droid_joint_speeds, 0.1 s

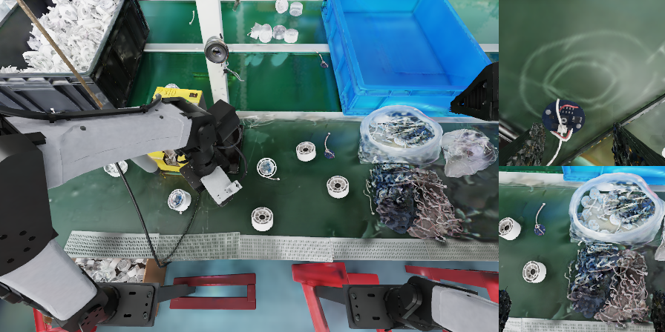R joints -13 77 100 -84 -7 -12, 277 -348 319, 48 2 -88, 2 -100 -1, 94. L joints -36 113 75 -55 0 102, 277 110 27, -3 3 -100, -66 75 4, 47. Camera 52 -2 565, 45 1 -89, 1 -100 -1

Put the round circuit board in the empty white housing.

[0.00, 0.00, 0.00, 0.00, 0.00, 0.00, 0.00, 0.00, 0.04, 0.00, 0.03, 0.00, 0.00, 0.52]
